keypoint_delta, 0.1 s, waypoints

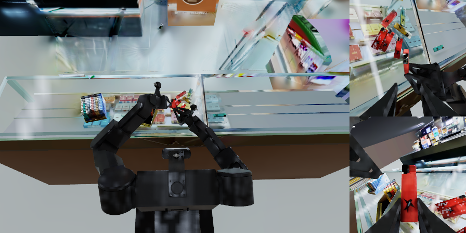R 20 1068 656, -75 -8 66, 58 42 70, 22. L -27 1004 648, 58 74 34, 81 -52 -26, 33. Camera 1181, 1 87 49, 100 -1 0

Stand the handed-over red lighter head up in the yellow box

R506495508502500502489490489 L505504503502499500495503501
